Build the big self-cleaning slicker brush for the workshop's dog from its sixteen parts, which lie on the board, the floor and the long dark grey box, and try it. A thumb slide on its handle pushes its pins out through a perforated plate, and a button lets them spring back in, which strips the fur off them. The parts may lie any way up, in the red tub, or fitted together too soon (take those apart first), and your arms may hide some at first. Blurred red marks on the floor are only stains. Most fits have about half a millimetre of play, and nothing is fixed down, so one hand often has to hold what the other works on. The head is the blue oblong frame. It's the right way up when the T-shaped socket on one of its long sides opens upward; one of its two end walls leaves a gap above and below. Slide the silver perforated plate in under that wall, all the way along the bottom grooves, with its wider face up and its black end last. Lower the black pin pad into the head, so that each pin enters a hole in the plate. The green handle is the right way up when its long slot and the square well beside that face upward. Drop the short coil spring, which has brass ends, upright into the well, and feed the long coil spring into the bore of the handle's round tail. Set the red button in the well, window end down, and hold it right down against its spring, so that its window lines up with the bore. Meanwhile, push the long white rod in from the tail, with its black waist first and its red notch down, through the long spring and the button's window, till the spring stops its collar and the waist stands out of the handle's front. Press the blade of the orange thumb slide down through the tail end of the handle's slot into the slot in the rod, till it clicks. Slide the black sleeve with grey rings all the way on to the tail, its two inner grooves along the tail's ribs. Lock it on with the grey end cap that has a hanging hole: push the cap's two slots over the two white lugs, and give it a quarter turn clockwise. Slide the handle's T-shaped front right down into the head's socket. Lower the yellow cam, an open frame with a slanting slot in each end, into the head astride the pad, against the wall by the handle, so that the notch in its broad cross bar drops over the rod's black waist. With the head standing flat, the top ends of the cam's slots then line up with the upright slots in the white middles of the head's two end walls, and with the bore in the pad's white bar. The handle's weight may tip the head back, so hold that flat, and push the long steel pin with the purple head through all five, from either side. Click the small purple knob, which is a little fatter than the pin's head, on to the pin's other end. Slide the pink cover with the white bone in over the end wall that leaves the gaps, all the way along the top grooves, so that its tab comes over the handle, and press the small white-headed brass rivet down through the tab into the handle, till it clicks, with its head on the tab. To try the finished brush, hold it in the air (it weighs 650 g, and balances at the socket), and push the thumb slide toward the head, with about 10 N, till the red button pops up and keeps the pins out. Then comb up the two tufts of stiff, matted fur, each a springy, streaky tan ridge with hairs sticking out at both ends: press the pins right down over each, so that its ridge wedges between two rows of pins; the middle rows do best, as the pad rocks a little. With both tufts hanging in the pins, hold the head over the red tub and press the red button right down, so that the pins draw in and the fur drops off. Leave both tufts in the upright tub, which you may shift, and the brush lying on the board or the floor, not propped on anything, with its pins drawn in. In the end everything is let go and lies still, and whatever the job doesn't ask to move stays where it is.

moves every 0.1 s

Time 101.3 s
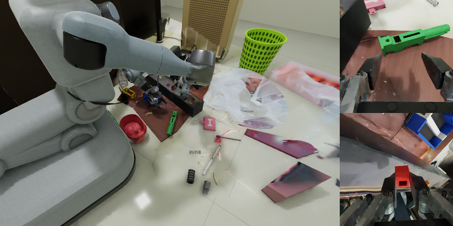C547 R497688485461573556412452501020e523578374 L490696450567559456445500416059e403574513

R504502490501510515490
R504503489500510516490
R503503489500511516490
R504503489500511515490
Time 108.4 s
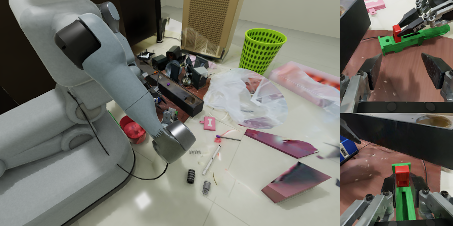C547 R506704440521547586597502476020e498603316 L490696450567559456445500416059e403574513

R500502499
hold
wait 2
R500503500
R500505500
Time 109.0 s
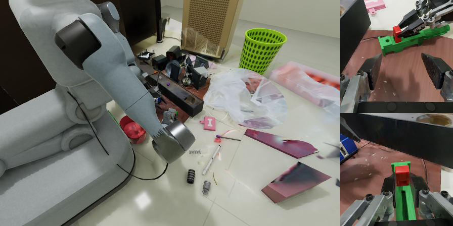C547 R506705439521547586597502476020e498604317 L490696450567559456445500416059e403574513

R500506500
R500506500
R500504500
R500502499
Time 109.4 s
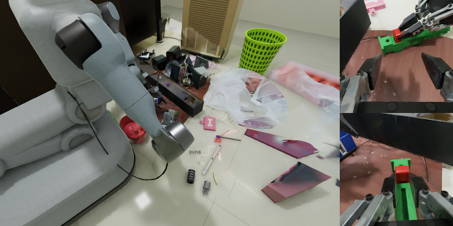C547 R506707439521547586597502476020e498605318 L490696450567559456445500416059e403574513

hold
hold
R500501500500500500527
R500501500500500500527
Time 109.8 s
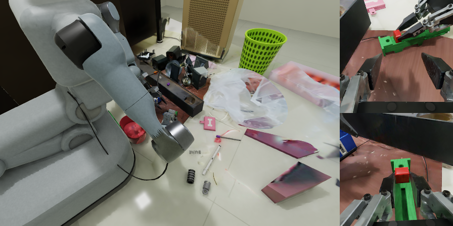C547 R506707439521547586597502476023e498605318 L490696450567559456445500416059e403574513

R500500500500500500523
R500500501500500500507
hold
hold
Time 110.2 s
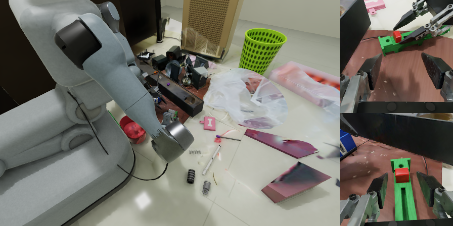C547 R506707439521547586597502476046e498604317 L490696450567559456445500416059e403574513

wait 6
R499501494493500501500
R497503488487499502500
R497498488486499502500
R497498488486499502500
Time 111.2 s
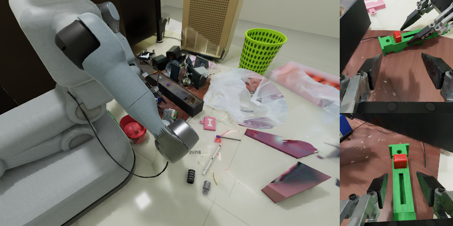C547 R506710435519561577597500476046e501601316 L490696450567559456445500416059e403574513

R496500491489499502500
R498503493491499502500
R498505494492500502500
R501504497497500500500
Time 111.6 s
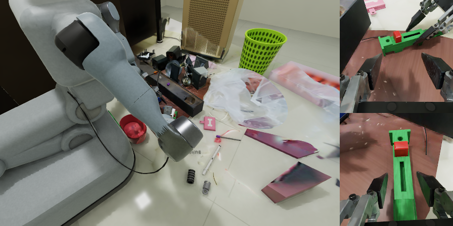C547 R504712431516573567597499477046e503598316 L490696450567559456445500416059e403574513

R500504500
R500507500
R499508499
R499507499
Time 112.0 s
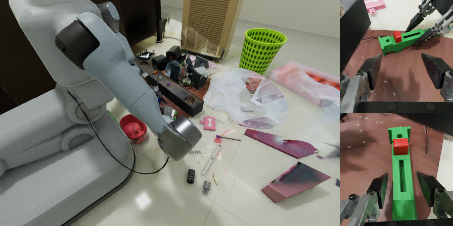C547 R505714432516573567597499477046e503599317 L490696450567559456445500416059e403574513

R499505498499500500460
R499502499499500500460
R500500500500500500467
R500500500500500500475
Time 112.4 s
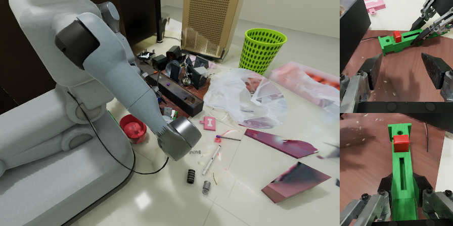C547 R504715431516573566597499477026e502600317 L490696450567559456445500416059e403574513

R500500500500500500475
R500500500500500500475
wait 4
R500491500 L499496503505503495527
R500483500 L497492506509505489527
R500471503499499503490 L495491507510505487519
